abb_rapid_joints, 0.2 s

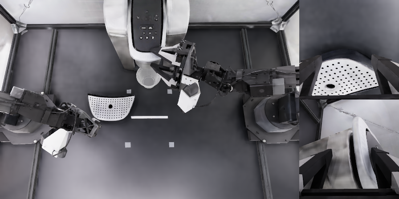R joints -9 -10 42 30 -29 -96, 116 -20 288, 36 93 -9, 34 -4 94, 48. L joints -13 -12 52 12 46 101, -16 223 66, 13 -9 -99, 53 85 -1, 61. Camera -150 -6 785, 28 1 -96, 0 -100 -1
T_ROB_R: MoveAbsJ [-8.5,-10.5,42.3,29.5,-29.5,-95.9], vmax, fine, tool0;
T_ROB_R: g_MoveTo 48.1;
T_ROB_L: MoveAbsJ [-12.7,-11.6,52.5,12.1,46.3,101.5], vmax, fine, tool0;
T_ROB_L: g_MoveTo 61.0;

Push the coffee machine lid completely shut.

T_ROB_R: MoveAbsJ [-6.8,-8.9,43.2,30.3,-30.6,-97.0], vmax, fine, tool0;
T_ROB_R: g_MoveTo 47.8;
T_ROB_L: MoveAbsJ [-12.6,-11.4,52.5,11.6,46.8,101.5], vmax, fine, tool0;
